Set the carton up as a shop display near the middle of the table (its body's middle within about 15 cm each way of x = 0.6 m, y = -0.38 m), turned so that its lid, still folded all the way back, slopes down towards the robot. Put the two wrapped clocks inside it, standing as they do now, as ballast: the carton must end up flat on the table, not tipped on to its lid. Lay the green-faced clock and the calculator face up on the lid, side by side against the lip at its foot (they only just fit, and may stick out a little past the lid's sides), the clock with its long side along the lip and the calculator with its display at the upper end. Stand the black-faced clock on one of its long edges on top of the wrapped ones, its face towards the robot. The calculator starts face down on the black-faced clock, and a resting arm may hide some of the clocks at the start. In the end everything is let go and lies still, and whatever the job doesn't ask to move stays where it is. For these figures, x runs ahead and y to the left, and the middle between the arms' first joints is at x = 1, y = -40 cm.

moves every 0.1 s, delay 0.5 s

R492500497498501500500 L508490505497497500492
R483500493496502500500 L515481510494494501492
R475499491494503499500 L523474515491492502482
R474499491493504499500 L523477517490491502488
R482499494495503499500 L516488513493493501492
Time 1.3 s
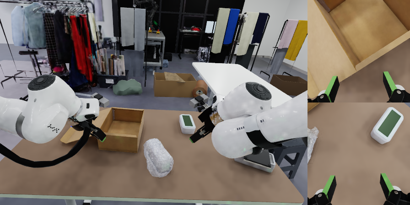C529 R551617393481585549578483560087e600506270 L442623393518588544585509448088e396508273

R479499493495502499500 L518492514494494501495
R475500491494504499500 L521495514493492501495
R466499488492504499495 L528496518491492502490
R467498489492504498495 L527498520492493502494
R471499490492504498495 L524501518492493501489
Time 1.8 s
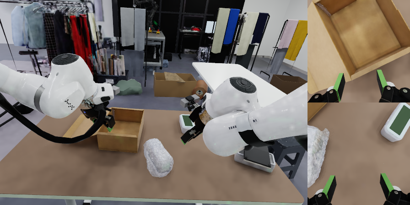C529 R540617388483590541581489558087e597506270 L452613399511593534591504458067e400509277

R468499489492504499500 L525500517493492501495
R468499489492504499500 L527498518492492502490
R468499489492504499500 L527499518493493502494
R473499490493504499500 L526499518492493501491
R479499493495503499500 L524499517493493501495
